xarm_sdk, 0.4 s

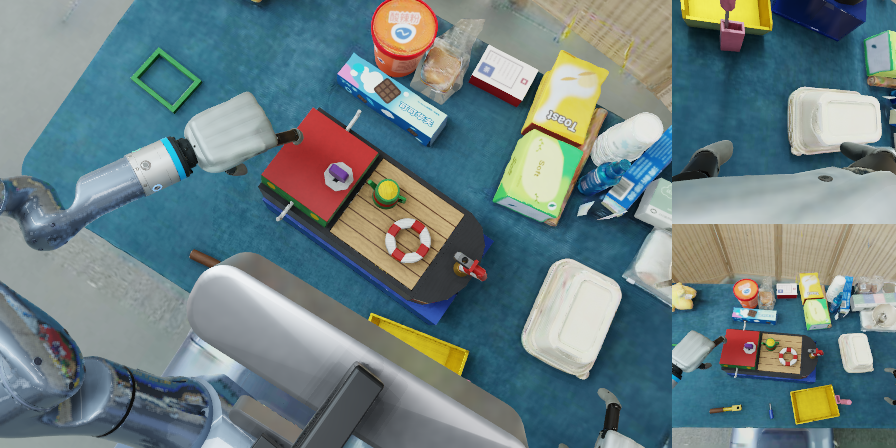R 312 -378 149, 31 46 -83, 91 11 40, 97, tips -21 77 139, -27 160 136, -31 81 85, -49 78 81, -63 79 64. L 359 237 253, 7 -40 -91, 83 -49 28, 80, tips 23 80 136, 35 148 137, 29 80 71, 47 78 67, 63 84 55. Camera 216 14 1083, 14 10 -99, 58 -82 0
right.set_servo_cartesian([312.4, -377.8, 149.5, 154.6, -22.6, 107.4])
right.set_gripper_position(850)
right.move_thumb(-20.9, 76.9, 139.2)
right.move_index(-27.0, 159.8, 135.6)
right.move_middle(-31.0, 81.3, 84.9)
right.move_ring(-49.3, 78.2, 81.1)
right.move_little(-63.0, 79.4, 64.2)
left.set_servo_cartesian([358.7, 236.6, 252.7, 163.0, 17.2, 54.2])
left.set_gripper_position(714)
left.move_thumb(22.5, 80.4, 136.0)
left.move_index(35.1, 148.0, 137.0)
left.move_middle(29.4, 80.2, 71.4)
left.move_ring(47.4, 78.3, 66.7)
left.move_little(62.7, 83.8, 54.8)

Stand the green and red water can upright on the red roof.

left.set_servo_cartesian([376.5, 192.8, 269.2, 172.6, 18.1, 51.2])
left.set_gripper_position(687)
